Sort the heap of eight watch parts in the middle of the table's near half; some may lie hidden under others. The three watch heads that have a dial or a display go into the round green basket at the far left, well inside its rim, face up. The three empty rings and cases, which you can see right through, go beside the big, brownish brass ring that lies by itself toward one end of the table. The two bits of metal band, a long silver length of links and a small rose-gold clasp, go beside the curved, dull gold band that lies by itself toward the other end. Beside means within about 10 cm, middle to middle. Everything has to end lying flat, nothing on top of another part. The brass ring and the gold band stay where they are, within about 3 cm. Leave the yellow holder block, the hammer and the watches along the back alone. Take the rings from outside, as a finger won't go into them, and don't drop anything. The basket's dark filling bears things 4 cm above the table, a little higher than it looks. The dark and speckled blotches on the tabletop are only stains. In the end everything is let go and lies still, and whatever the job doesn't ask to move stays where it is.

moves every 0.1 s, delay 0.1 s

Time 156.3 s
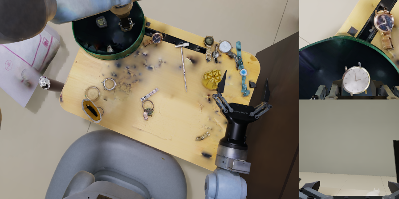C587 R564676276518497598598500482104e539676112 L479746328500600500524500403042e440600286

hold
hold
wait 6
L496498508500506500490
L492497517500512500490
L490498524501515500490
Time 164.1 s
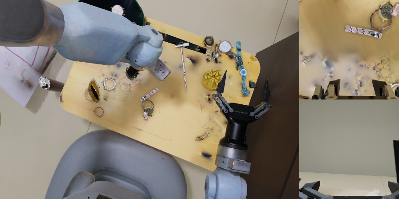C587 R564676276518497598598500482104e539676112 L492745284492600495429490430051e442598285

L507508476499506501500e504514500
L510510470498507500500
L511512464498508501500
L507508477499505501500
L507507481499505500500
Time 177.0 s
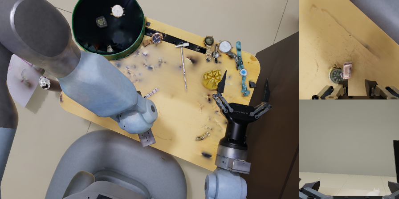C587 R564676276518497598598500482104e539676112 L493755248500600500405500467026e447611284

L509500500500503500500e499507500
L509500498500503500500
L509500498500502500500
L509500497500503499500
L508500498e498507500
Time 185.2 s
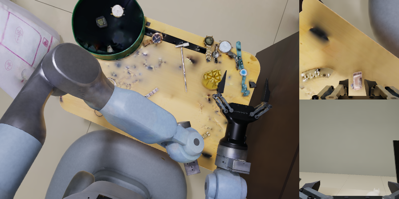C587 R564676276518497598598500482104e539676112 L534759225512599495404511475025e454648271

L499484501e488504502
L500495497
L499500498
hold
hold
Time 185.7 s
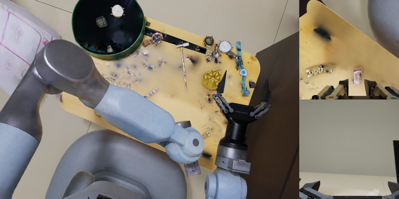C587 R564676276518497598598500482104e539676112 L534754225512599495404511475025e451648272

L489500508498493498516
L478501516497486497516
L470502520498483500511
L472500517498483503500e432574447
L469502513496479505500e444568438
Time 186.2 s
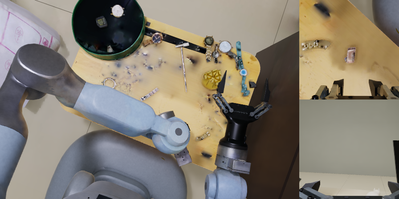C587 R564676276518497598598500482104e539676112 L525754234514599498409512460040e433658268

L469503514497480505500
L474501513498482504500
L475501514498483504500
L484501507498490503500
L488501507499492502500
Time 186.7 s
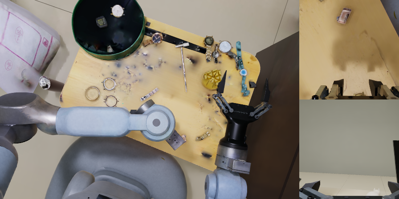C587 R564676276518497598598500482104e539676112 L510755243506600499425503433040e415680243

L487502511500492500500
L490502507499495500500
L497500501
hold
hold
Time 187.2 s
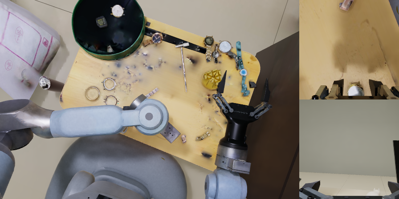C587 R564676276518497598598500482104e539676112 L506756246505600498431502428040e412681240

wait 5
L495501503501504501500
L491501507501508502500
L491500507501508502500
L494500506501505502500
L495500503501504502500
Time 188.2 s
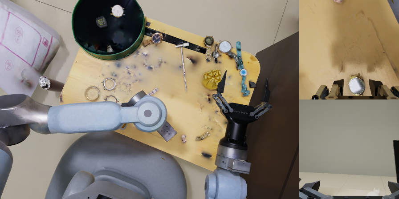C587 R564676276518497598598500482104e539676112 L504756248503600499425502434040e411679243

L495500505501505501500
L494501505501506501500
L494501505501505501500
L495500504501504501500
L498500502
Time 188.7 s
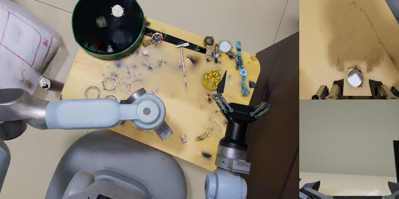C587 R564676276518497598598500482104e539676112 L501756250501600500420500440040e410677246

hold
hold
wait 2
L501506499500501500500
L501510499
L500512499500501501500
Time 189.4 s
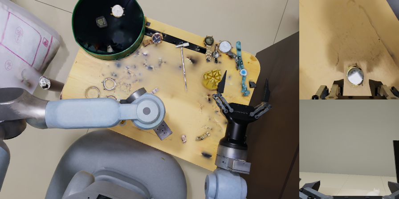C587 R564676276518497598598500482104e539676112 L500757251500600501419501442040e410677247

L500510498e502499503
L501507498e501497504
L500506501
L500507501
L500508500
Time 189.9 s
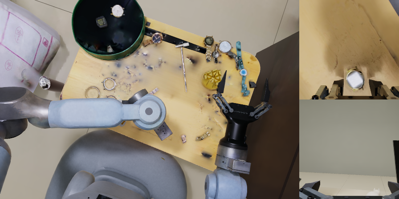C587 R564676276518497598598500482104e539676112 L501761251499600501418500443040e411677247

L500507498
L500505498
L500502498
L501501498
L501501498
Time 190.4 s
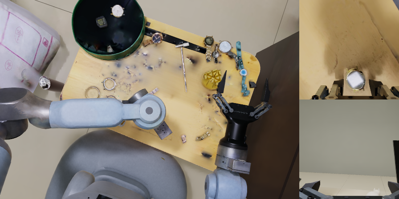C587 R564676276518497598598500482104e539676112 L500763251499600501418500443040e411677246

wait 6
L500500500500501500477
L500500500500501500477
L500500501500500500483
L500500501500500500486
L500500501500500500486
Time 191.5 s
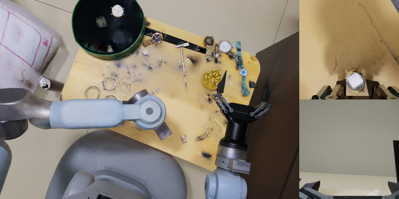C587 R564676276518497598598500482104e539676112 L501763250499600501418500443032e411677246

L500500501500500500486
L500493501
L500487501
L501480502
L500476503
L501484503
L501493503
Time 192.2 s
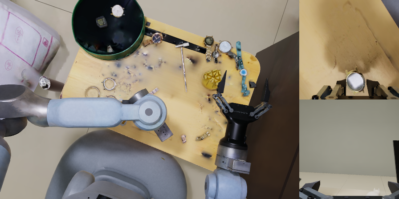C587 R564676276518497598598500482104e539676112 L501756250499600500418499443032e411676249

L499498502e498496505
L499499502e498496504
L500499503
L499499502
L499499502
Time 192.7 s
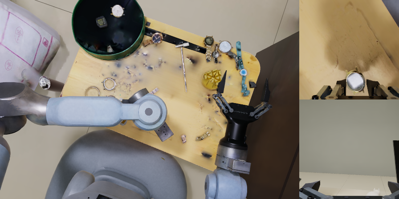C587 R564676276518497598598500482104e539676112 L501755250499600500418500443032e411675250

L499499502
L500499502
L500499502
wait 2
L494495514500497500490
L489490527500494500490
L491491527501494499490
L492491526500494499490
L490490528500493500490e491486514
L488488536501491500490e490483517
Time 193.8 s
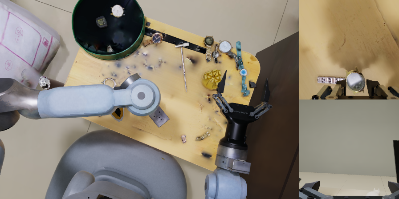C587 R564676276518497598598500482104e539676112 L496751260500600499423500436032e406672252

L491491527501494500490
L491492525501494500490
L490490529500493500490
L487488536500491500490
L491492525500494500490e494485513
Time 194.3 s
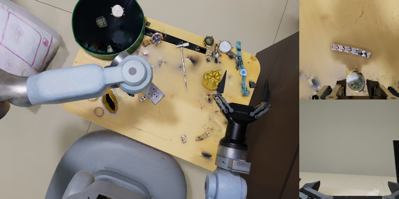C587 R564676276518497598598500482104e539676112 L491747275500600500432500427032e402666257

L490493524500494500490e494483514
L487491531501493501490
L486489537501491501490
L492491525501494500490
L491494525501494500490e495486509
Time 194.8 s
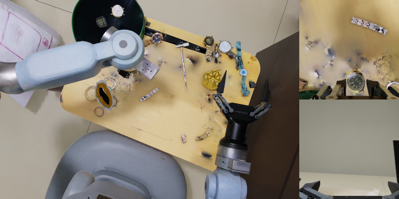C587 R564676276518497598598500482104e539676112 L486743287500600500440500420032e400660262

L488495529500492500490e495484511
L484494539501491501490
L490496526500494500490
L491498525500494500490
L488499531500492500490e499488508
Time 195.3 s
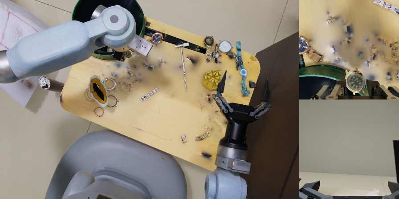C587 R564676276518497598598500482104e539676112 L481740301500600500451500413032e398654266

L486499537501491500490e500486510
L488499528501494501490
L489504524500494500490
L489508527500493500490
L489508529500492500490
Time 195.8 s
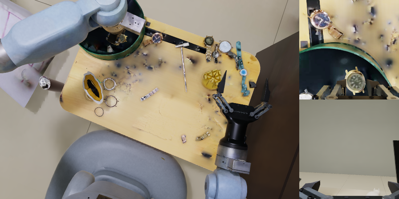C587 R564676276518497598598500482104e539676112 L476740314500600500461500408032e399651268

L494504518500495500490e505492507
L497509511500496500490e504494505
L496514509500496501490
L496516505500496500490
L498513503500497500490
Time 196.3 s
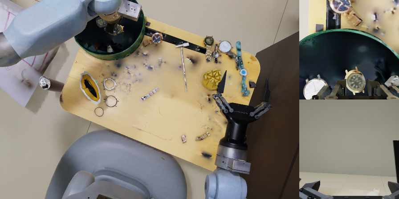C587 R564676276518497598598500482104e539676112 L472746324500600501471501404032e402650270

L499510502
L501508501
L501508500
L501508499
L501508499499499499490
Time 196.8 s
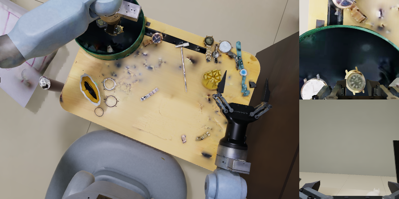C587 R564676276518497598598500482104e539676112 L472750325499600501473501404032e403652269

L501507499
L500505500e501497502
L501502499e500496503
hold
hold
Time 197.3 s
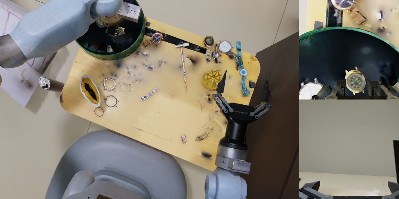C587 R564676276518497598598500482104e539676112 L472753324500600500473500404032e404652270

hold
hold
L499500501500500501514
L500500500500500501511
L500500500500500500508
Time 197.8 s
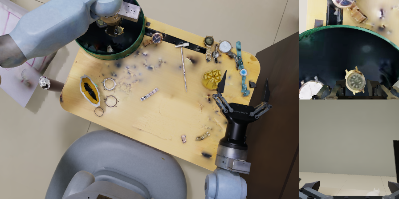C587 R564676276518497598598500482104e539676112 L472752324500600500474500404037e404651270

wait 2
L502500499
L502500499
L501490499
L501479499
L501468502
L502463502
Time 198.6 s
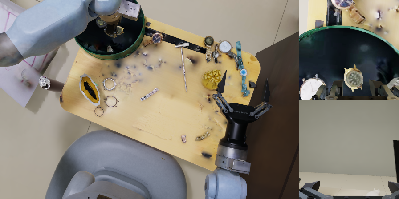C587 R564676276518497598598500482104e539676112 L472749324500600499474499404041e403650270

L502477502
L501492501
hold
hold
hold
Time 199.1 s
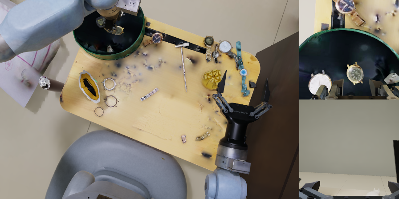C587 R564676276518497598598500482104e539676112 L472740325500600500473500404041e400645272

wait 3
Le499487506
Le498474513
L498498504e500467516
L498498505e503465515
L497498504e505465514
L496498505e507465513
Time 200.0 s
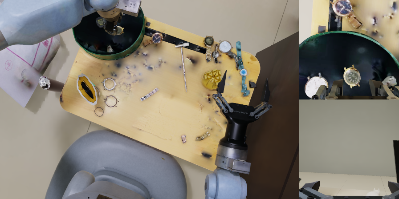C587 R564676276518497598598500482104e539676112 L473740323501600499474499403041e401633278

L497498505e510466512
L498498504e513467511
L499498504e515467510
L499498505e518467509
L499498504e520468508
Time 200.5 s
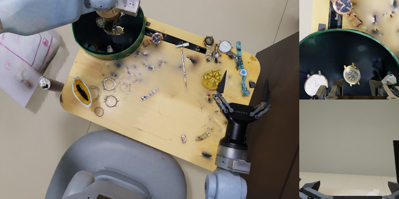C587 R564676276518497598598500482104e539676112 L472740323501600499474499403041e405618283

L498497505e521469506
L497498505e523471505
L498498505e525472504
L498498505
L498498505
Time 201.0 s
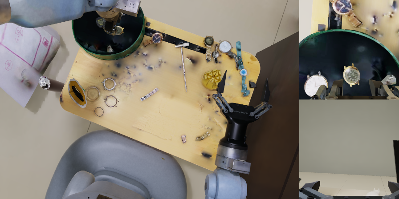C587 R564676276518497598598500482104e539676112 L472740323501600499474499403041e417603286

L501499503
L503499502
L503499502
L503499502
L502499502
L502499501
L501499501
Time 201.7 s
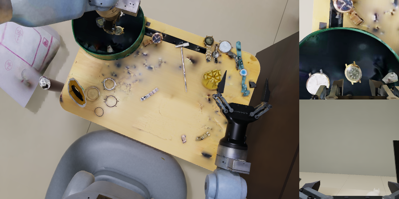C587 R564676276518497598598500482104e539676112 L472740324500600500473500404041e418602286

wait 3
L508499487501494500482
L514499474500489500482
L514500473499493499487
L513501474499492499500e507493500
L514501468499488500500e509493501
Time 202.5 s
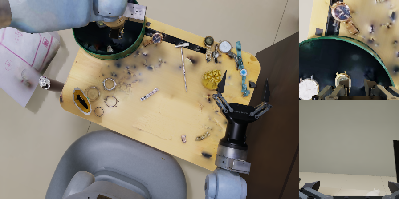C587 R564676276518497598598500482104e539676112 L476740317500600501486501401024e417602286

L514499467500489501500
L517502465499489500500
L517504465500489500500e526488500
L514505467500489501500e523492500
L512507467500489501500
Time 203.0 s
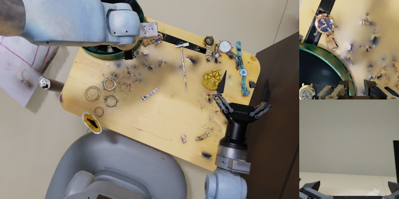C587 R564676276518497598598500482104e539676112 L485741300501600500511500401024e425598286

L514510468500489501500
L516513463498489500500e522506500
L517514465499489499500e530502499
L512515470500489501500
L511516470500489501500
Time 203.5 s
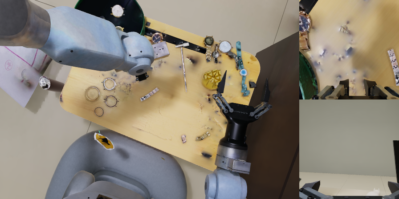C587 R564676276518497598598500482104e539676112 L492746285500600501533501406024e435600286

L509511479499494500500
L509509480499495499500e514505498
L510509482500492499500e514507498
L507509481500494501500
L507508483499495500500
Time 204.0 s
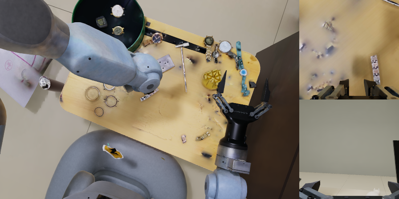C587 R564676276518497598598500482104e539676112 L497752275500600501547501412024e441605285

L507505488499497499500
L504505491499497500500
L505504492500497500500
L506504492500497500500e496513500
L505503492e493514500
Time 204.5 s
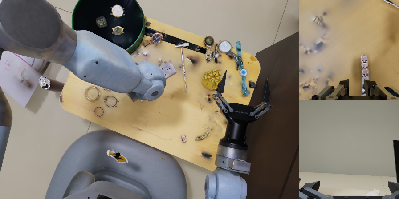C587 R564676276518497598598500482104e539676112 L499754270500600501553501415024e443609285

L504504491499497499500
L504504493500497499500
L502503494
L502502495
L502500496e497506500
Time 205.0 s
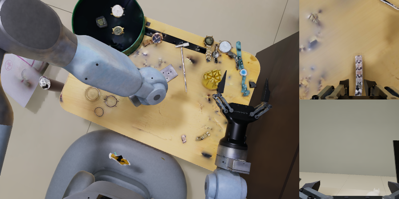C587 R564676276518497598598500482104e539676112 L500756268500600501556501417024e442614285

L502500498e496505500
L500500498
hold
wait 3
L500507498
L500512498
